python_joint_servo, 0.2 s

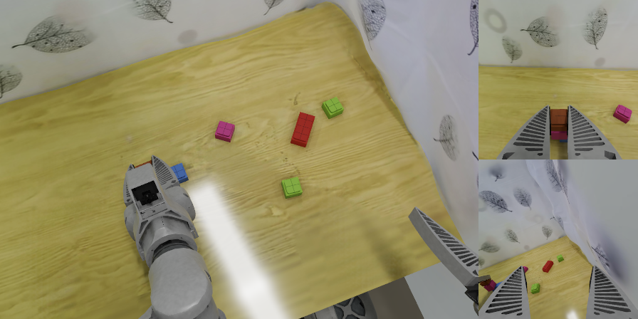R joints -159 18 7 -164 19 -13 17, 291 -253 220, 92 1 -39, -13 -94 -32, 119. L joints 84 6 15 -132 -30 59 43, 540 155 89, 79 9 -60, 11 -99 0, 31. Camera 234 78 831, 34 -11 -93, -30 -95 0
right.servo_j([-2.779, 0.319, 0.121, -2.867, 0.324, -0.232, 0.301])
right.gripper.move(0.119)
left.servo_j([1.462, 0.097, 0.259, -2.305, -0.516, 1.032, 0.752])
left.gripper.move(0.031)

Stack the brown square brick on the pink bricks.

left.servo_j([1.464, 0.099, 0.262, -2.297, -0.513, 1.023, 0.749])
left.gripper.move(0.000)
